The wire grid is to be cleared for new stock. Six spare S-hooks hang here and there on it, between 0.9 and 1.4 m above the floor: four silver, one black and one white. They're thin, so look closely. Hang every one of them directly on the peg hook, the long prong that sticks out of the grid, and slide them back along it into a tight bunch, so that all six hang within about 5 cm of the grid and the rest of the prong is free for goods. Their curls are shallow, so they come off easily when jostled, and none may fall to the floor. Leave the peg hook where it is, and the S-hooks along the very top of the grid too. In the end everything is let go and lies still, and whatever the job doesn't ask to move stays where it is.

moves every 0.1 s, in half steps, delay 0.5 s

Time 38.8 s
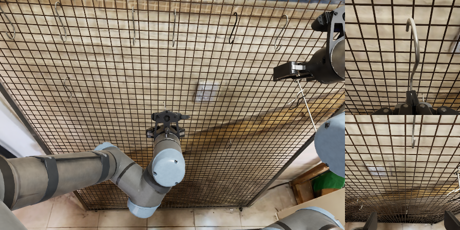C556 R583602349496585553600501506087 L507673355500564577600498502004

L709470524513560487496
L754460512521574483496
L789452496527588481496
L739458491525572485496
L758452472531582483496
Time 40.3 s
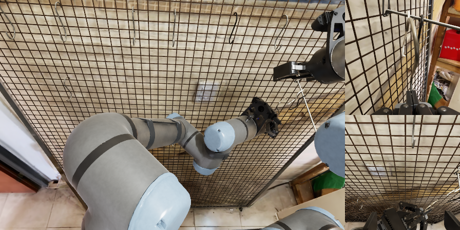C556 R583602349496585553600501506087 L608658356583534543547497412004

L504498500
hold
hold
hold
hold
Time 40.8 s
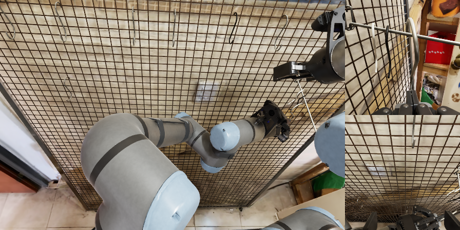C556 R583602349496585553600501506087 L613657353587531539541499409004

hold
hold
hold
hold
L508498506504500500496
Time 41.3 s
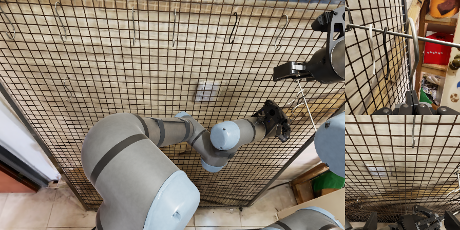C556 R583602349496585553600501506087 L613657353587531538540499409004

L517498515506502500496
L525496523508502500496
L531496528510504500496
L533496530510504500496
L533504526508502500496
L531510522
L531516518
L531520514
L528522509
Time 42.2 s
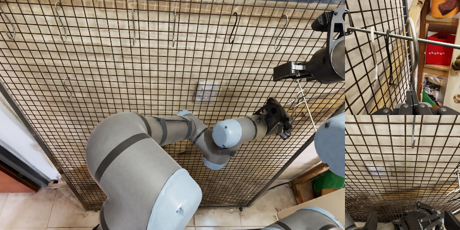C556 R583602349496585553600501506087 L617657357587530539540503408004

L524522507
L518522505
L516522503
L512516503500502500514
L508510500500502500511
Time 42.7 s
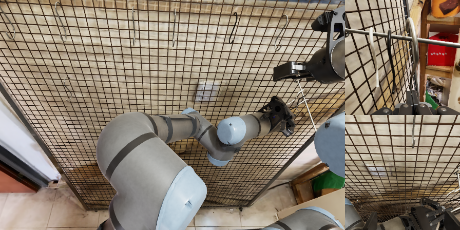C556 R583602349496585553600501506087 L620659360587529539540504408004

L506506498500502498511
L504504498500502500511
L504502498
hold
hold
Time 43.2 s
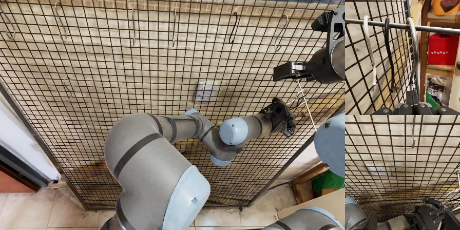C556 R583602349496585553600501506087 L623662361587529539539504408009

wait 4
L486490493
L473482487
L459472480
L449460478
L443458475
L441458475
L443458475500496500511
